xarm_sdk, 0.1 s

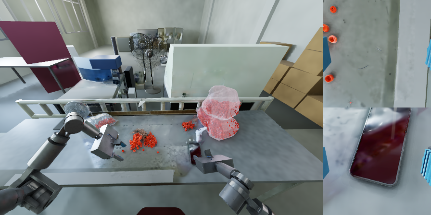R 393 -237 108, 67 9 -74, 14 -99 0, 74. L 392 220 155, 5 -44 -90, -100 -9 -1, 74. Base. Camera 55 -1 727, 80 0 -61, 1 -100 0
right.set_servo_cartesian([392.7, -236.9, 107.8, 179.8, -42.2, 8.1])
right.set_gripper_position(850)
left.set_servo_cartesian([392.2, 220.2, 155.5, -179.3, -26.4, -85.0])
left.set_gripper_position(850)
base.move(0.0, 0.0, 0.0)

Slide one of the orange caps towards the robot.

right.set_servo_cartesian([392.7, -236.9, 107.9, 179.8, -42.3, 8.1])
left.set_servo_cartesian([392.2, 220.0, 155.7, -179.3, -26.5, -85.0])
base.move(10.2, 0.3, 0.0)
